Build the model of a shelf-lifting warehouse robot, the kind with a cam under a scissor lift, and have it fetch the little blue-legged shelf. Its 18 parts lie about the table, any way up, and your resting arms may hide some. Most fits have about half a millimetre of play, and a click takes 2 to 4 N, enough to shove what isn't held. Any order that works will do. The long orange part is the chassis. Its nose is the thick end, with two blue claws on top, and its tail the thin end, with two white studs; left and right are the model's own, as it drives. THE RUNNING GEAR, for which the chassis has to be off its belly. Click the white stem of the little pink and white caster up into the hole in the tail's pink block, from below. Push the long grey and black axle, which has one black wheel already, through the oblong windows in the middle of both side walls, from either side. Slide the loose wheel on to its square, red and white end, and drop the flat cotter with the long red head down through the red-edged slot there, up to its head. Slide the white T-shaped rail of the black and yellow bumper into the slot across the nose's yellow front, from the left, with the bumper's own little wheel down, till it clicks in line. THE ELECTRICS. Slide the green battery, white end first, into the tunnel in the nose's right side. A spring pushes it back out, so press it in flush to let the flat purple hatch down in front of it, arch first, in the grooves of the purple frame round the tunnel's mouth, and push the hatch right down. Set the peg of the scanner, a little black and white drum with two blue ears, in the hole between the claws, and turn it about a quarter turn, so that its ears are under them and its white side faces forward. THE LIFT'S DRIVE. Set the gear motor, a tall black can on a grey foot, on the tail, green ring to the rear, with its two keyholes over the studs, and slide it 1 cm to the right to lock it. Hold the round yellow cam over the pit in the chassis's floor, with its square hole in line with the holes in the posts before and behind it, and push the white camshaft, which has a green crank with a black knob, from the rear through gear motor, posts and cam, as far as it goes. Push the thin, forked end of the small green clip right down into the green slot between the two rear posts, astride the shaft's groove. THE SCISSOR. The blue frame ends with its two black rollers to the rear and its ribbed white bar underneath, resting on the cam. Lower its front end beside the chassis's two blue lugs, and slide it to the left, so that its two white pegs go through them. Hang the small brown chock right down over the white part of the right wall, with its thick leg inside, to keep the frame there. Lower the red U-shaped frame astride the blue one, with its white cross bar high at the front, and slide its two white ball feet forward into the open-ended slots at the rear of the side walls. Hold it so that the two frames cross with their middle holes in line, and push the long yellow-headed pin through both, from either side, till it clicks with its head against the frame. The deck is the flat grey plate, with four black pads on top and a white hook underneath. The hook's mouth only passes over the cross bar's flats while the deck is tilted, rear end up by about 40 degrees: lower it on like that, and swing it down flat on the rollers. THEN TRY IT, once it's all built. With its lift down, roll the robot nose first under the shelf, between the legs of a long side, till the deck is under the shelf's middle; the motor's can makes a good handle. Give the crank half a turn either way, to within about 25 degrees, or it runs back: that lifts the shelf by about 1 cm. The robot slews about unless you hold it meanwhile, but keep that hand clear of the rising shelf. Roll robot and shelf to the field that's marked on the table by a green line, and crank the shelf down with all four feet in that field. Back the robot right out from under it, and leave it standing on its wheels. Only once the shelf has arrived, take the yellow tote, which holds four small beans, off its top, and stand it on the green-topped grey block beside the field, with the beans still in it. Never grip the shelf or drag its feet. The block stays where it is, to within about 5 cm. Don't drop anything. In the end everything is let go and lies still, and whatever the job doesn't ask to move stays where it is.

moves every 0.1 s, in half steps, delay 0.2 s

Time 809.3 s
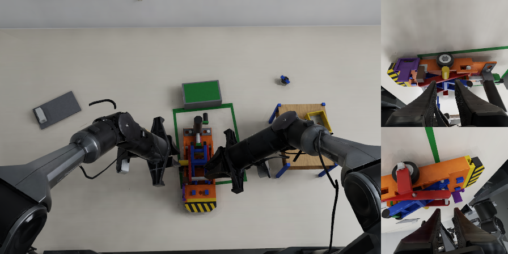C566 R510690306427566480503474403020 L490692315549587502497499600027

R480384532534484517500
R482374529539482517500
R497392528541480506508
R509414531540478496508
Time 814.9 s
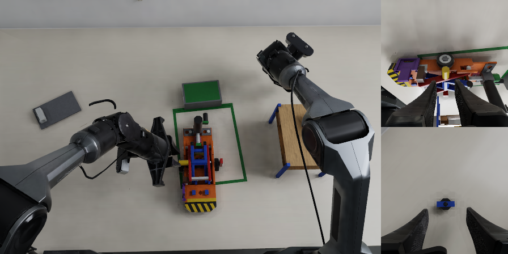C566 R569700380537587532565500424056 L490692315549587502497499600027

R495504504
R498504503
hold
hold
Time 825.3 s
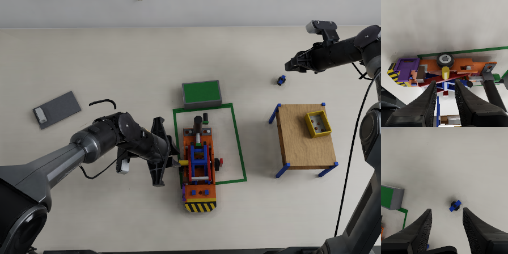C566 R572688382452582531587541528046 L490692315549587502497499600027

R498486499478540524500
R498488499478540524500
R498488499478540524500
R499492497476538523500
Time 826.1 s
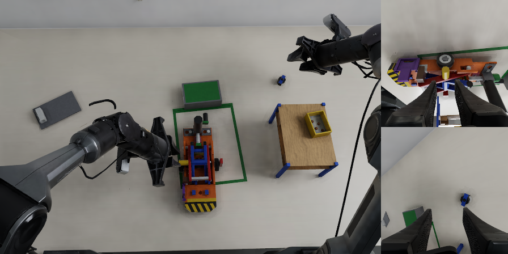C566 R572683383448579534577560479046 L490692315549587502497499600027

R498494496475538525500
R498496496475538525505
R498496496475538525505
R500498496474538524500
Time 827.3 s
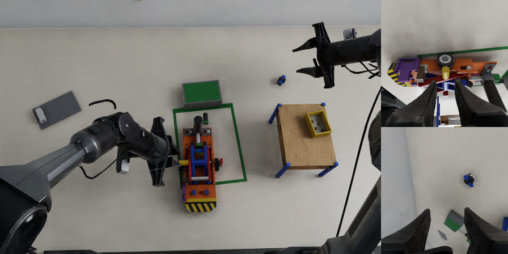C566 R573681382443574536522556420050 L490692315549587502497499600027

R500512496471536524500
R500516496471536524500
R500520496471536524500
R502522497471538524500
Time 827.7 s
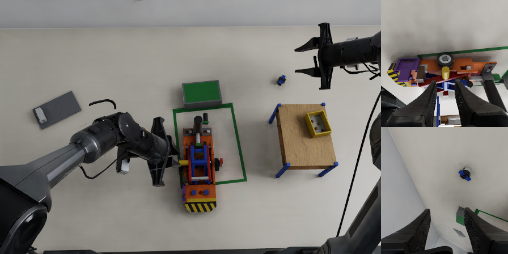C566 R573681381442573537500545411050 L490692315549587502497499600027

R503522499471538524500
R503524499471538524500
R504528500469538523500
R504536498469538523500
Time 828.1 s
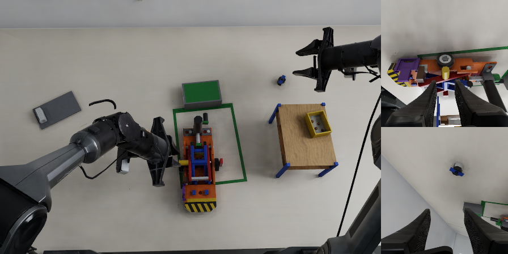C566 R573682380440571536479530407050 L490692315549587502497499600027

R504540498466538524500
R504552498470534522500
R504560498474530519500
R503564499483518513500
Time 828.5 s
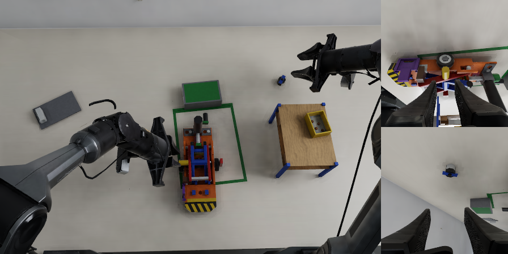C566 R573685380440571537459512410050 L490692315549587502497499600027

R502560501490510508500
R502548501495506504500
R502540501
R502536501
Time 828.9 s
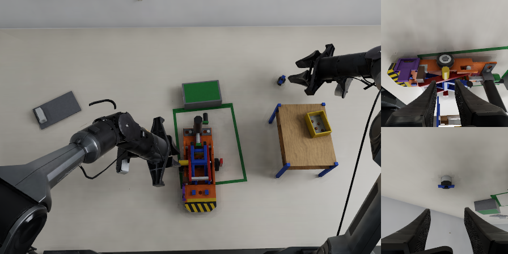C566 R574693380439570536450502413050 L490692315549587502497499600027

R501536498
R501532498
R501532498
R501534498
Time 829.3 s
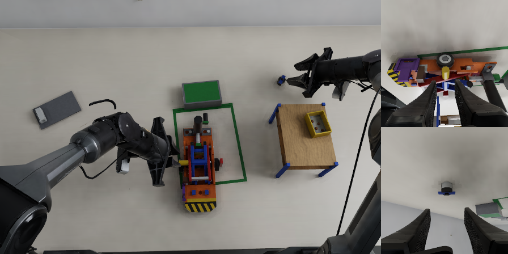C566 R574696380439570537450502414050 L490692315549587502497499600027

R501534498
R501530498
R501522498
R501518498
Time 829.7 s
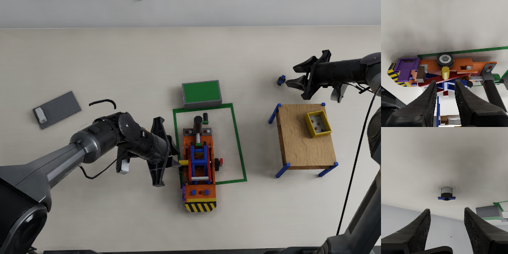C566 R574699380439570537450502414050 L490692315549587502497499600027

R501516498
R501516498
R501516498
R501514498
R501510498
R500504500
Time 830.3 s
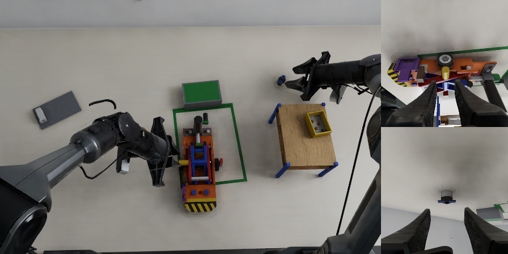C566 R574700380439570537449501414050 L490692315549587502497499600027

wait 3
R492510505
R485516509
R484518511
R482516510
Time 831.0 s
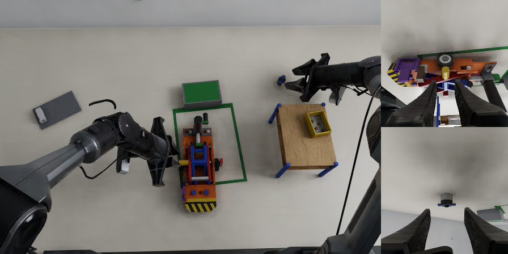C566 R574702380439570537448500414050 L490692315549587502497499600027

R481510512
R482506514
R482506514
R483504513
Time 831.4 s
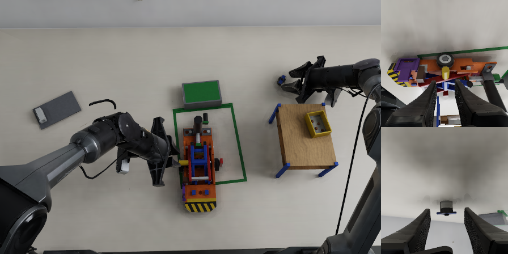C566 R572706381439571537448499415050 L490692315549587502497499600027

R484504511
R485504512
R488500509
R490498508
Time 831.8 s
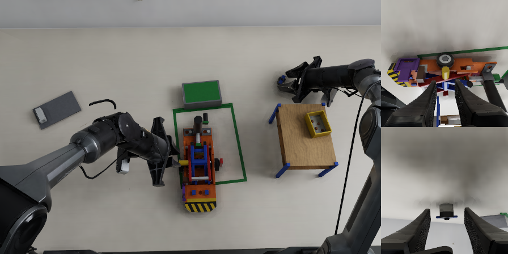C566 R570707382439571537448499415050 L490692315549587502497499600027

R493494507503496499460
R494494506503496499460
R492494505503496499464
R492494502501496498470
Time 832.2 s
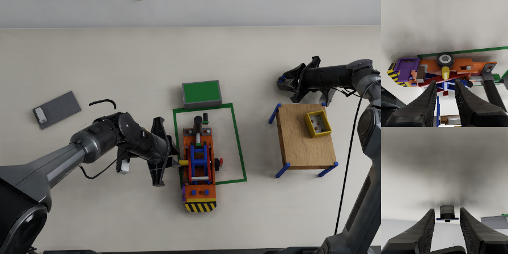C566 R570708383439571537448500415034 L490692315549587502497499600027

R493494503500498500470
R494496501500498500470
hold
R498502496
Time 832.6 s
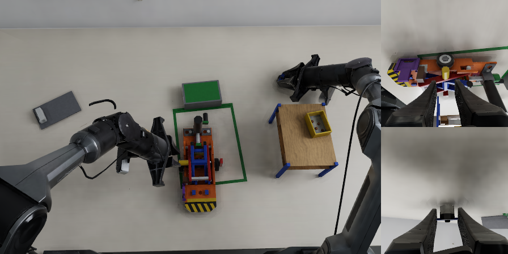C566 R569707383439570537449501414031 L490692315549587502497499600027

hold
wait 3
R500492500 L507486500499496494500
R499484502 L517472499496490488500
R499464502 L528450496492484479500
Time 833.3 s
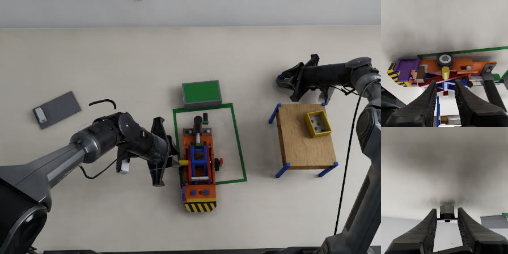C566 R569707383439570537449501414031 L490692315549587502497499600027

R501442503 L535432496490480470500
R501422503 L541414495489480465500
R501410503 L544404494485478463500
R501410503505500496490 L543398491485480460507
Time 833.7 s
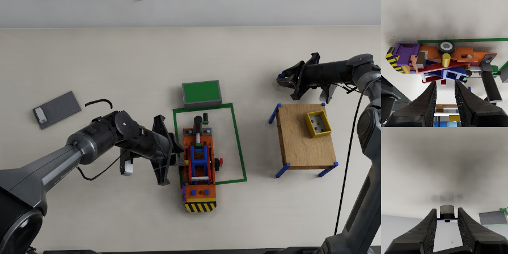C566 R569703383439571535449499414031 L494686314557582504489503599027

R500412500506498494490 L542390493486480458507
R501434498514492485490 L539388494486482458505
R503452499519488477490 L536388494488484459500
R503472499519488477490 L528410496491490469500
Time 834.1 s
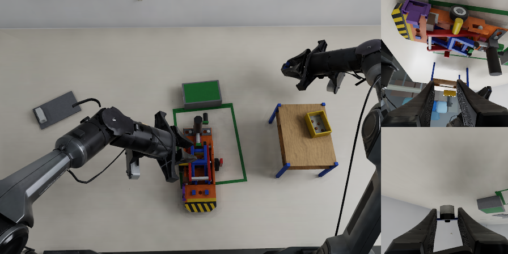C566 R569690383440571536450502413031 L500673313571570505480514597034

R504480500520488472490 L525410494491492469500
R507482500522486471490 L523404493491492466500
R509482501520488475490 L519410493491492469500
R509478501523486470490 L520404491491494469500
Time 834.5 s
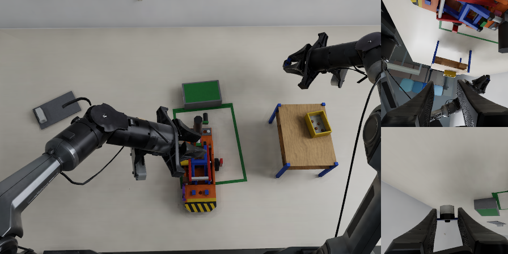C566 R568686382446575537458514410031 L504661312581558507476523594035

R509476501526484466490 L518400490492494467500
R509472501529480461490 L515402488492496467500
R509468501531478461490 L512408488493496470500
R512466500531478461490 L508432491495498478500
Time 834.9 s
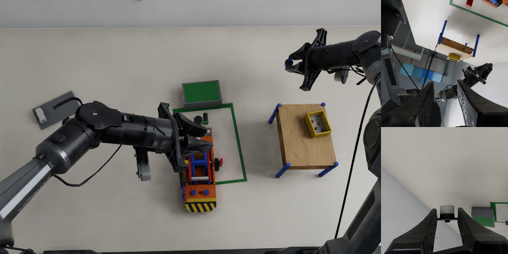C566 R569683381454579541469529409031 L507649311589546508476531592035

R512468500530478460490 L504454493498500487500
R512468500530478460490 L502470497501500491500
R512470500530478460490 L500474496501500494500
R510470499530478460490 L500476496501500494500
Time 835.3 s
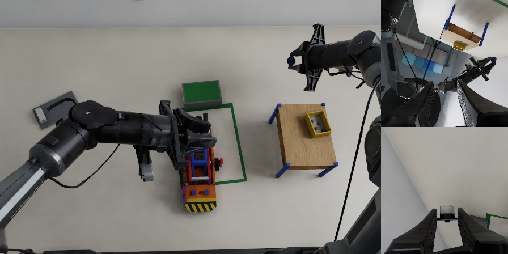C566 R569679380464581547488546412031 L509642311592538508477536590035

R510470499528476459490 L500476496501500494500
R510472499528476459490 L501480498
R510472499528476459490 L501486498
R508472498528476459490 L500494500
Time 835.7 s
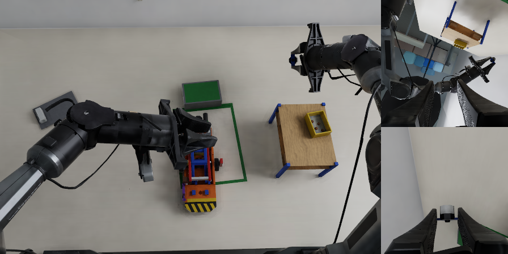C566 R570676379473581553510557418031 L509640310593537508477536591035

R506470499528474459490
R506468499528474459490
R504466498528474459490
R501464498528474459490
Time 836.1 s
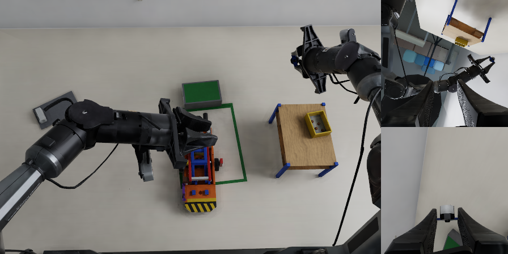C566 R570674378482579559533561428031 L509639310593536508478536591035

R501462498530472460490
R499460497530472460490
R498460496530472460490
R493458496530472460490
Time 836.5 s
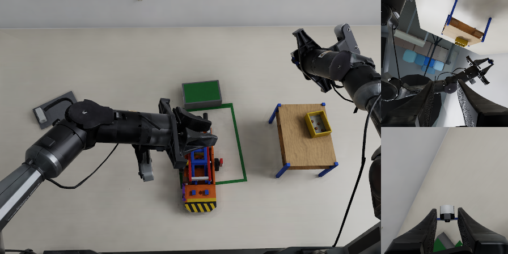C566 R569670376487574566555560442031 L509639310593536508478536591035

R490458496530472460490
R489456495530472460490
R488456493530472460490
R486454492530472460490
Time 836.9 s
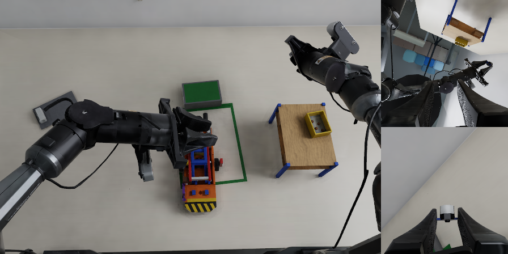C566 R567666374490568573574554459031 L509639310593536508478536591035

R485454491531472461490
R480452490530470462490
R479452489530470462490
R475452487532470463490
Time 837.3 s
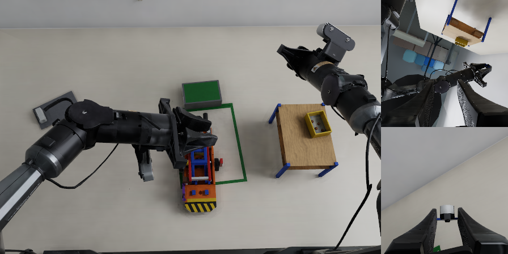C566 R565662372491561579589541478031 L509639310593536508478536591035

R474452484533472466490
R474452481533472466490
R472454480533472466490
R470452479534470464490
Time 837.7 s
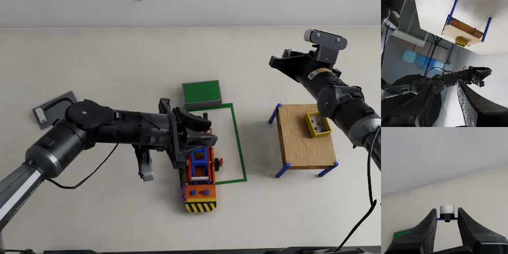C566 R560657369488552584597525498031 L509639310593536508478536591035

R465452476533470469490
R462452474533468469490
R458454469533468469490
R457456466533470469490
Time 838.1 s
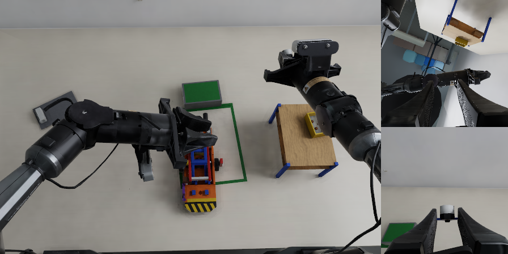C566 R556652365484543589599505516031 L509639310593536508478536591035

R454456464535470470490
R453458462535470470490
R454458460537470471490
R453460454537468471490
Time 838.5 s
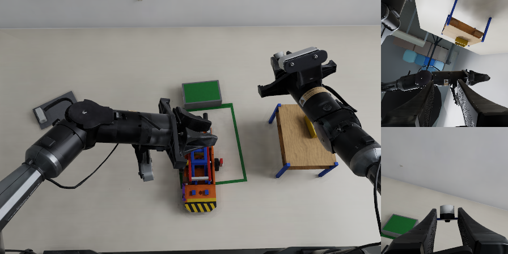C566 R549648360475534591594485531031 L509639310593536508478536591035

R452462452537468471490
R450466448537468471490
R448470444536468473490
R448476440536466473490
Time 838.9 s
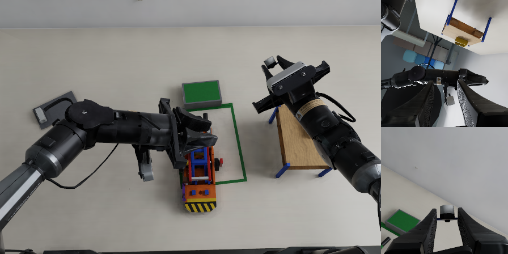C566 R542644353464524590584465542031 L509639310593536508478536591035

R447480437536466475490
R446484431536466475490
R446486427538464477490
R447488422537464478490
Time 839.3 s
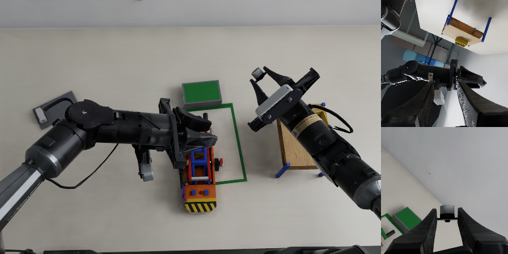C566 R535643344452517586569447549031 L509639310593536508478536591035

R447490418538464481490
R450492413537464483490
R457492417534466486490
R467490435528474489490
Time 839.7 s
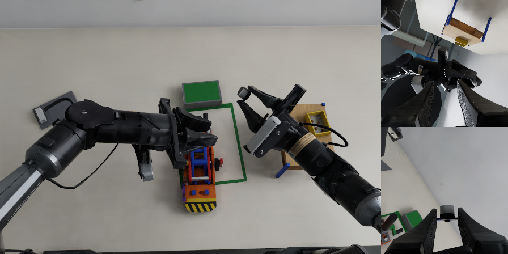C566 R527643332438511578551430551031 L509639310593536508478536591035

R474490444523478493490
R477490450521480497490
R479492454518482497490
R481490458517484499490
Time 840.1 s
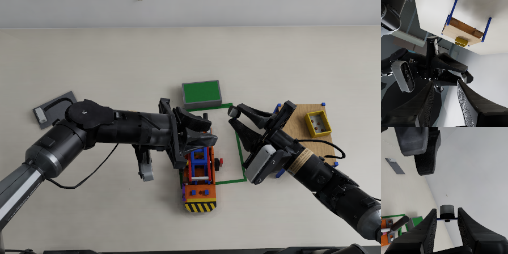C566 R522644323428507569538421548031 L509639310593536508478536591035

R488488469514488500490
R491488473512490500490
R491490476511492502490
R491490476511492502490
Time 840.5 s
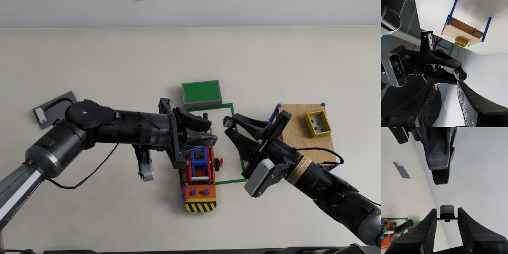C566 R519644318424505564533417545031 L509639310593536508478536591035

R492492474511490502490
R494490475511490502490
R493490477511492502490
R496488483508494503490
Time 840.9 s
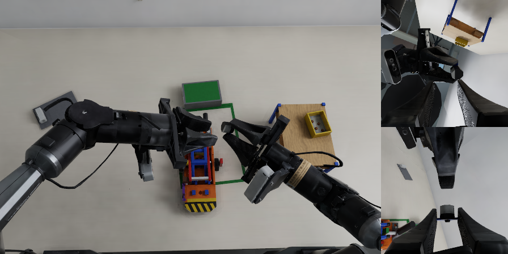C566 R518645315421504561530415544031 L509639310593536508478536591035

R497488489507496504490
R498488492504498505490
R498488492504498505490
R500490493504498505490
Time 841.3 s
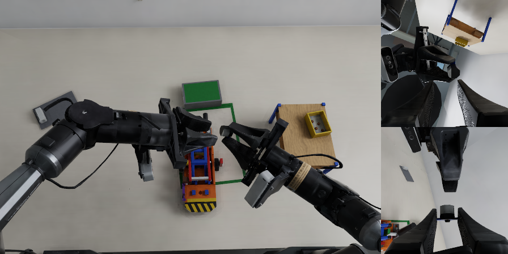C566 R518645313420504560528414543031 L509639310593536508478536591035

R500490496
R500490496
R501492498
R501496498
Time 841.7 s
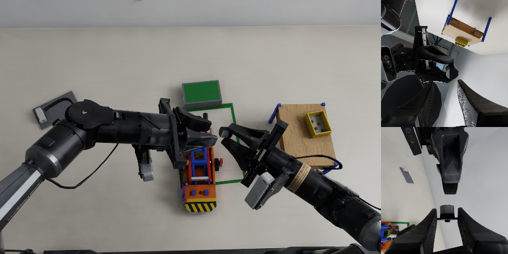C566 R517644312419503559528414542031 L509639310593536508478536591035

hold
hold
hold
hold
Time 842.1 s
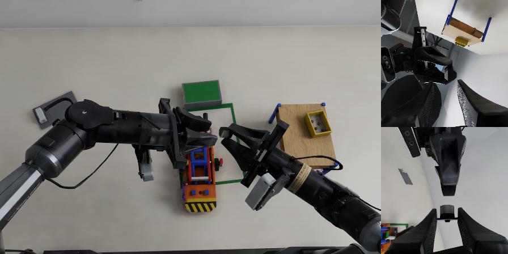C566 R517643312419501559529414542031 L509639310593536508478536591035

L513504501
L523510500
L525512501
L527512505
L524512508
L524510508
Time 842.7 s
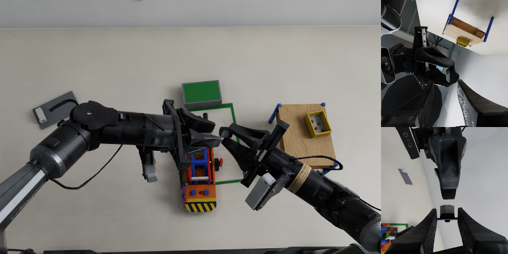C566 R517643312419501559529414542031 L511640310593535508479536591035

L524510508
L519508507
L519510507
L519510507
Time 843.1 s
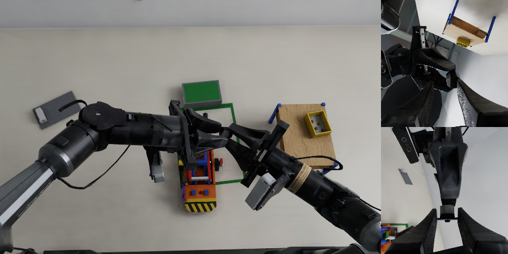C566 R517643312419501559529414542031 L514641310593535508479537591035

L516508505
L512508503
R497496498 L511506502501500503466
R497496498 L511506502501500503466
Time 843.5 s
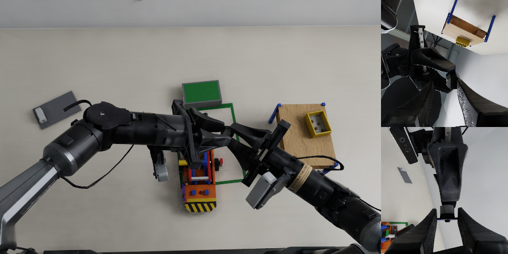C566 R518644313420501560530414542031 L515641311593535509478536591035

R497496498 L512506496499502502480
R495498497 L511508493
R497498498 L510508492
R495496497 L510506492
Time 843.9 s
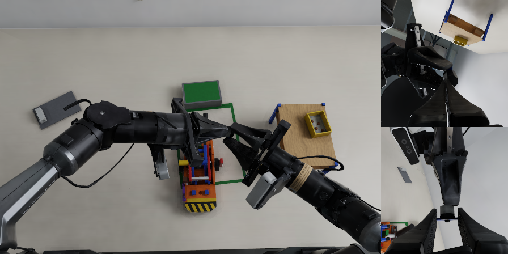C566 R518644313420502560530414542031 L515641312593535511476535591000

R495496497 L510506492
R495496497 L510506492
R495494497 L510506492
R495494497 L508504491
R495494497 L508504491
R495494497 L508504491
R495494497 L508504491
R495494497 L508504491
R495494497 L505502496500502500535
R495494497 L500500500500500500535
R493492496 L495500497500500500525
R493492496 L490498496499500502506
